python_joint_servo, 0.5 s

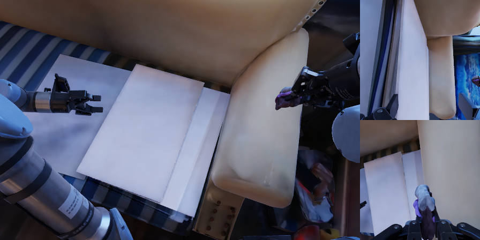R joints -82 -68 -107 -79 110 40, 399 -292 386, 21 37 -91, -45 -79 -42, 19. L joints -53 -124 -99 -116 36 73, 541 278 112, 6 -98 -21, 0 -21 98, 88. Camera 122 -2 875, 42 -2 -91, -2 -100 1
right.servo_j([-1.433, -1.190, -1.865, -1.383, 1.917, 0.696])
right.gripper.move(0.019)
left.servo_j([-0.921, -2.160, -1.728, -2.031, 0.631, 1.278])
left.gripper.move(0.088)

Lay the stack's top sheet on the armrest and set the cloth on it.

right.gripper.move(0.000)
left.servo_j([-0.943, -2.206, -1.755, -2.001, 0.592, 1.305])
